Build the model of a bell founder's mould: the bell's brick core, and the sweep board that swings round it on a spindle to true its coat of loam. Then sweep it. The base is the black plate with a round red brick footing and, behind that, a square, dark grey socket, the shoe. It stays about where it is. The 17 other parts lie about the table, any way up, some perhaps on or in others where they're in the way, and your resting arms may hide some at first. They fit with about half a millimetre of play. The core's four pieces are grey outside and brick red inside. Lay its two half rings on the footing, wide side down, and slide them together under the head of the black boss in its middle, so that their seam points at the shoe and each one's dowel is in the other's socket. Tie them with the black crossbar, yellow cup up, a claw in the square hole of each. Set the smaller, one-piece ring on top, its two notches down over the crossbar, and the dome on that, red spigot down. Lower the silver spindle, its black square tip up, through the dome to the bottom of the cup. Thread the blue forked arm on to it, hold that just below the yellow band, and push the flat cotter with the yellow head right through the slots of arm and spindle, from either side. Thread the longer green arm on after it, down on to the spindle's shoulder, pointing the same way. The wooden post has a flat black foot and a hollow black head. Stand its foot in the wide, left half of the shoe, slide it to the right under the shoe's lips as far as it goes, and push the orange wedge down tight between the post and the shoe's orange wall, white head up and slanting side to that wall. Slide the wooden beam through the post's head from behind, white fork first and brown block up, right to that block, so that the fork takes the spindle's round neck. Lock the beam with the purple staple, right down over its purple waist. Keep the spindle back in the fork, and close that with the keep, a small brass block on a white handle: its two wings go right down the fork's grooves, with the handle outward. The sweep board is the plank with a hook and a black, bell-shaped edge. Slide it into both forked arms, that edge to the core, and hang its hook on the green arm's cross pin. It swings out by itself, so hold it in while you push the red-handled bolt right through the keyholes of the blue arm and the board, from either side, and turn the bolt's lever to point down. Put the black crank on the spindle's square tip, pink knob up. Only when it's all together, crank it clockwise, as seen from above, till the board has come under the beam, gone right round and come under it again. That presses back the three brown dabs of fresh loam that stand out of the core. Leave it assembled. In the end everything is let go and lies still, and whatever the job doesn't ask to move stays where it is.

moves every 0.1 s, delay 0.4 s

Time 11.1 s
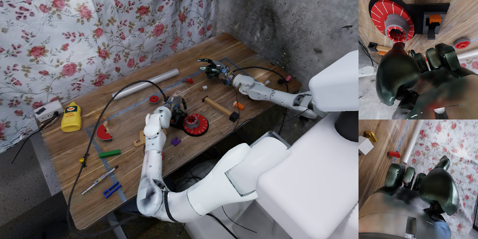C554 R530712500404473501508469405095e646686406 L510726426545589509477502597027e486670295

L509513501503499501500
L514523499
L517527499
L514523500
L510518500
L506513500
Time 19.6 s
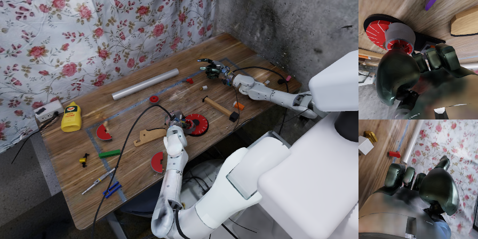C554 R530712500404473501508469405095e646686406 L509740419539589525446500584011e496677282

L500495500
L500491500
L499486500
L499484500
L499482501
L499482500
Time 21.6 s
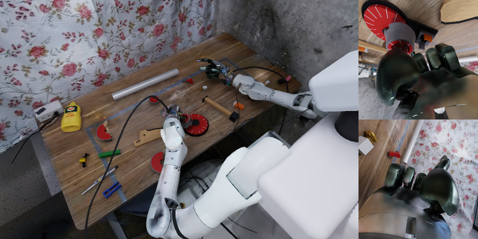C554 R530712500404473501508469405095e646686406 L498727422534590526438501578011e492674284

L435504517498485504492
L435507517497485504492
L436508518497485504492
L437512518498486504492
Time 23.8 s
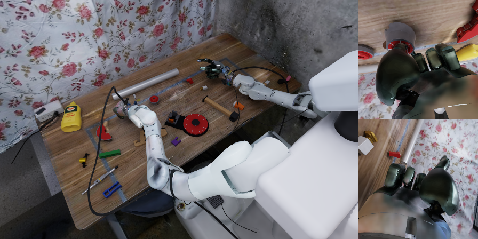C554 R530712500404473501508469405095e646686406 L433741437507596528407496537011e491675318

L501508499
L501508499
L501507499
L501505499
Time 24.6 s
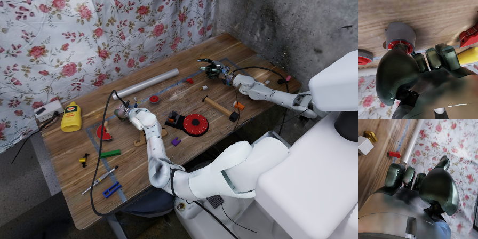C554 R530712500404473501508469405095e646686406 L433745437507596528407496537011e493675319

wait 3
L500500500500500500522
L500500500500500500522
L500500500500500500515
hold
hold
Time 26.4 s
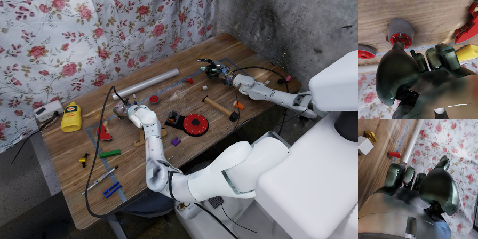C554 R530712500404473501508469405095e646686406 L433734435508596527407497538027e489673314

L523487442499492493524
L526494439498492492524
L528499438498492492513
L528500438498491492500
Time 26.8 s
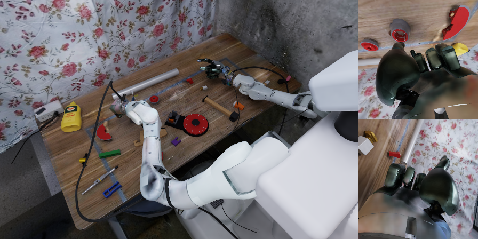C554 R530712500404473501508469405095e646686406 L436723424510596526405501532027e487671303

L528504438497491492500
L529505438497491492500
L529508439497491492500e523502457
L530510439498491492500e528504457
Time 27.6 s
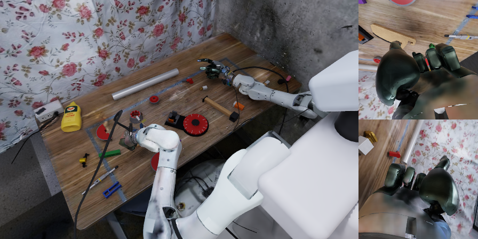C554 R530712500404473501508469405095e646686406 L457723378524593526403523508050e496670271

L515515480499497496500
L508510491
L503505497
L501503498
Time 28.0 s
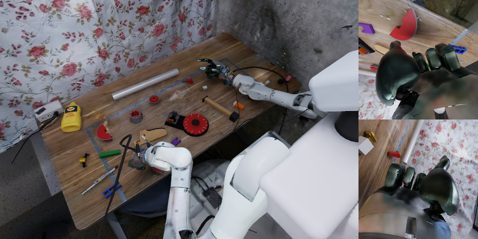C554 R530712500404473501508469405095e646686406 L468730359531591527405533497050e508673259

L500502499e509508502
Le508507503
L502503500
hold
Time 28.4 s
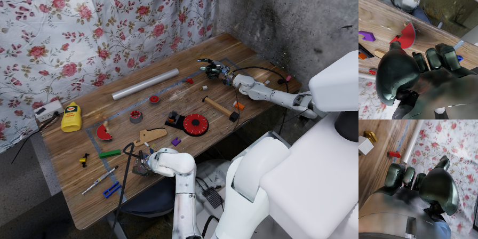C554 R530712500404473501508469405095e646686406 L470732358531591527406533497050e513675257

hold
hold
hold
hold
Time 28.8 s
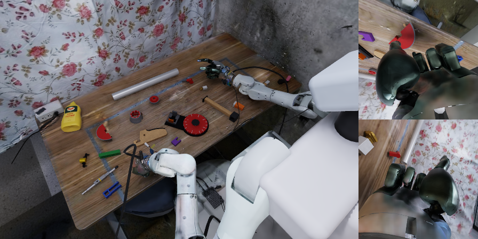C554 R530712500404473501508469405095e646686406 L470732358532591527406534497050e514676257

hold
L501506503
L502514505
L505521506
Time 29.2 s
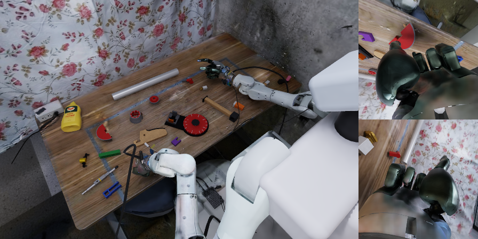C554 R530712500404473501508469405095e646686406 L470732358532591526406533497050e515677257

L507525507e525518508
L508522506e526518508
L511519505
L506512503
L503508503
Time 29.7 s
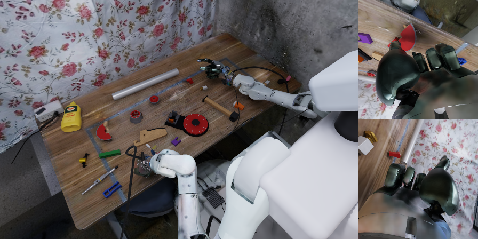C554 R530712500404473501508469405095e646686406 L471740360530592526405532497050e519680259

L501504502e512506503
L501502501e510505502
L501501501501500500460
L500500499500500500460
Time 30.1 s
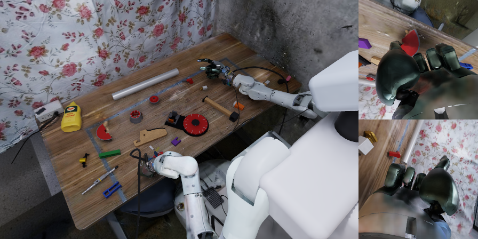C554 R530712500404473501508469405095e646686406 L473744361532591526406534497050e524684261

L500501498500500500469
L500501499500500500469
L500501499500500500469
L500497499
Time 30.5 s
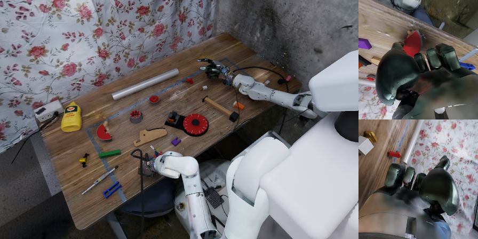C554 R530712500404473501508469405095e646686406 L473744362531591527406533497034e526685262

L500493499
L500482500
L499473502e496500503
L498469504e497502505
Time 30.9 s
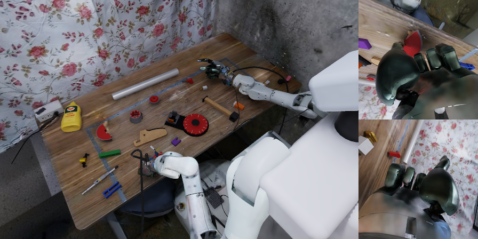C554 R530712500404473501508469405095e646686406 L473744362531591527406533497034e526685261

L500471505
L498481504
L497490504
L498496502
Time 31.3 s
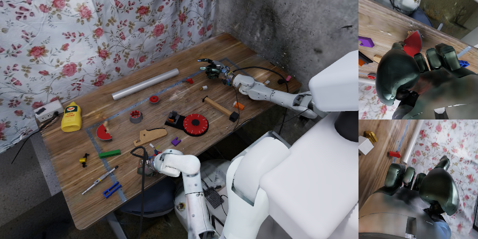C554 R530712500404473501508469405095e646686406 L474736361532591526406534497034e524684261

L499497502
L498497502e503503502
L498497502
L499498502
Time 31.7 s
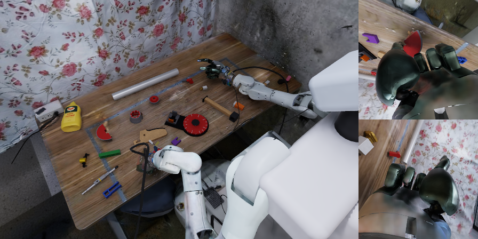C554 R530712500404473501508469405095e646686406 L474733361532591526406534497034e522684262

hold
hold
hold
hold
hold
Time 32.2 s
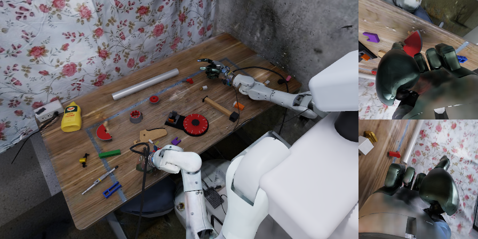C554 R530712500404473501508469405095e646686406 L473732362531591527406533497034e523684262

hold
R499495495 L501495502501501500490
R498490490499499500500 L501489503502502500490
R493487472494495502460 L502478512508506499490
R489486459491491503460 L503472518513509499490e525505495
R482489445488488504466 L501469521517511499490e532507495
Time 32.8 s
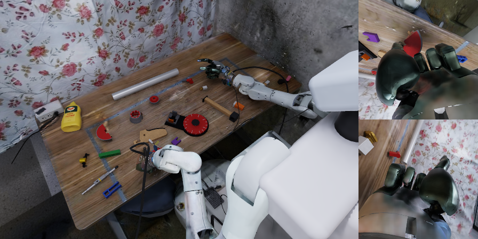C554 R530712499404473501508469405095e648686405 L473731362532591527406533498034e524685262

R478491441487486504485 L501472523518512498490
R475494439486485504494 L498474523519511499490
R475496440485485504500 L497476523519511499490
R474498439485485504500 L499479523519512499490
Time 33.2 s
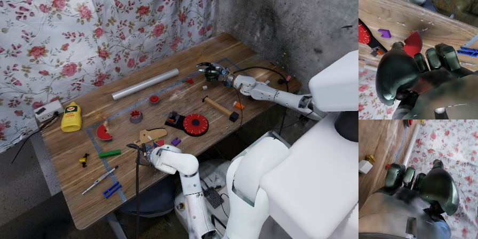C554 R526708486405469495518458411045e653687403 L476722370538585537408534517034e529686262

R473499439485486505500 L498479524518512499490
R473500439485486505500 L498480526519512498490
R473501439485485504500 L499479528519512498490
R472501441485485504500 L499481528519513498490
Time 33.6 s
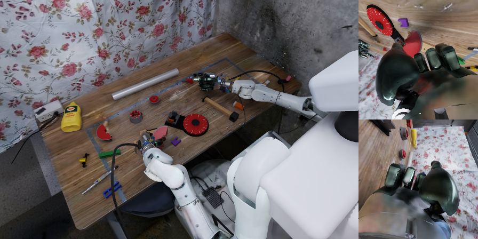C554 R516706462409461483538443427036e655687400 L478712381549572550414529543034e535688263

R471500442485485505500 L500480530519513499490
R471504442484485504500 L499481531519513499490
R470507443484485504500 L502480532520514498490
R476507456488489503500 L501483528517512498490
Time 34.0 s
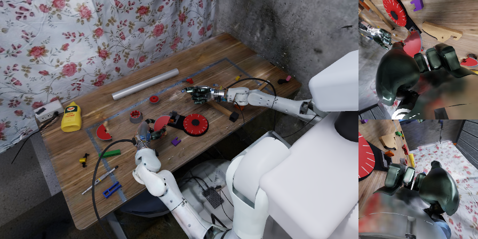C554 R506706439417451475555433450036e650690398 L480703392561555557425517564034e532690270

R483508470491492501500 L500486526515510498490
R492507486495496500500 L500488520511508499490
R497505495 L500491516508506499490
R500504499 L500493510506504499490
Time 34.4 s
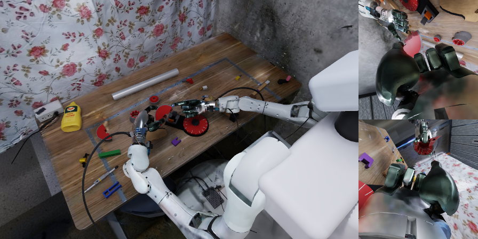C554 R495707417425440471566429476036e641692396 L481696403572539557439499579034e524692281

R500502500 L500495507504502499490
L500497504
L501498501
hold
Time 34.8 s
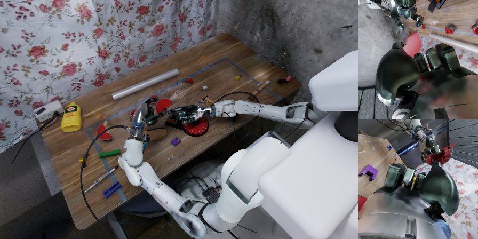C554 R493709414426439471567428482036e637692396 L482693409578531554446490584034e517692291

hold
hold
hold
hold
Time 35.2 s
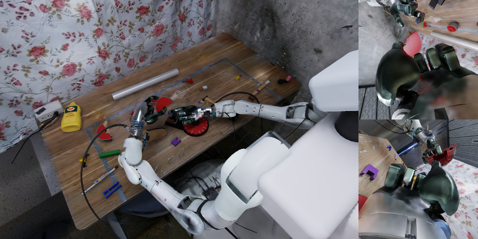C554 R493709414426439471567428482036e637692396 L482692410578530554446489584034e517692293

hold
R493494498500499501500
R487488496501498501500
R482484493
R481484492
R484485491
R488488494
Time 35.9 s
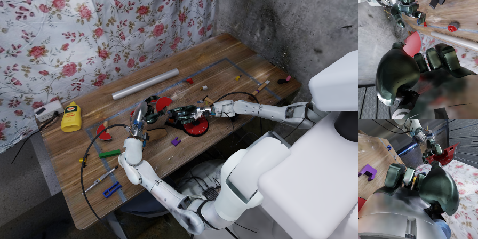C554 R490707413427438470568429482036e635692396 L482692410578530554446489584034e517692293

R492493496
R493494497
R496496498
R499498499
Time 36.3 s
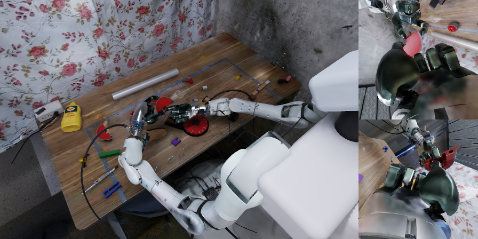C554 R484702411427438469568429482036e631692397 L482692410578530554446489584034e517692293

R500500499500500500464
R500500499500500500464
R500500499500500500488
R500500499500500500489
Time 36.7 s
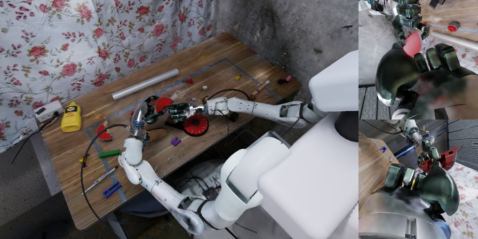C554 R482700410427438469568429482025e630692397 L482692410578530554446489584034e517692293

R500500499500500500489
hold
hold
hold
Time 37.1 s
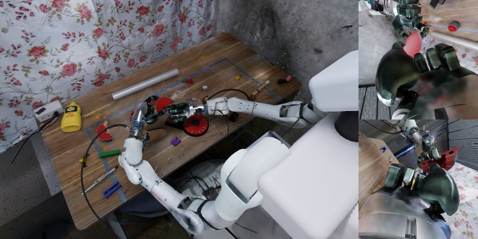C554 R482700410427438469568429482015e630692397 L482692410578530554446489584034e517692293

hold
L500500500500500500522
L500500500500500500522
L500500500500500500519
hold
R500499501
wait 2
L492497495
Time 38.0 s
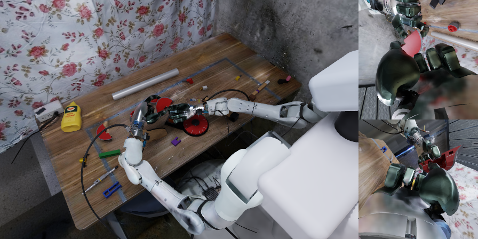C554 R482701409427439469568429482015e630692397 L482692410578530554446489584050e516692292

L484494490
L472490483
L466487478
R501496501501499500490 L475492486
R502493501503499500490 L489497495
R506493503512496502490
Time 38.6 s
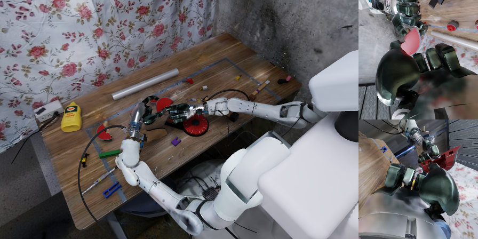C554 R483701409427439469568429482015e630692397 L477690406579529554447489584050e514691292

R510497503519493503490
R512502505524490503490
R513508503527489503490
R513511504528489504490
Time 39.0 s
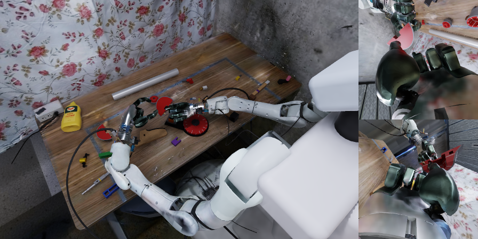C554 R484698410430441459570432478015e631690401 L471688403578530555446489584050e511689291

R514513504527489504490
R514515504527490504490
R514516505528490504490
R514516504527489504490
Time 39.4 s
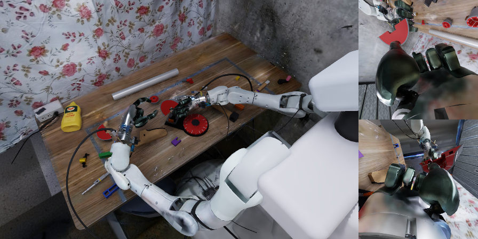C554 R489700410442458430579448466015e630685410 L471688402578530554446489584050e511689291

R514516505527489504490
R514517505528490504490
R514517505528490504490
R514517504527489504490
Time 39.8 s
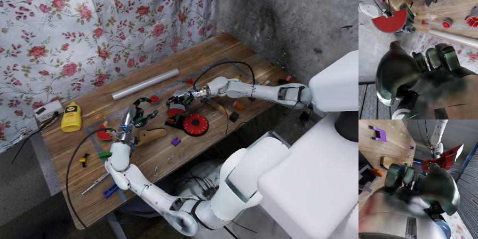C554 R495705411457487411587469462015e629680417 L471688402578530554446489584050e511689291

R514517504527489504490
R515519505527490504490
R515519505527490504490
R514518502527489505490
